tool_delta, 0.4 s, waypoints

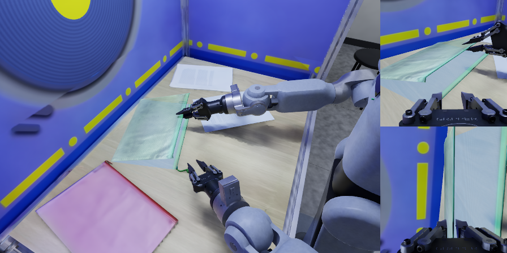R -47 615 665, -94 33 7, 32 94 -5, 14. L 5 609 432, -40 35 85, 91 1 42, 30. Camera 685, -1 72 70, 100 1 0

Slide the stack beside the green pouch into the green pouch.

R502499500500484499501 L506541529500500500501
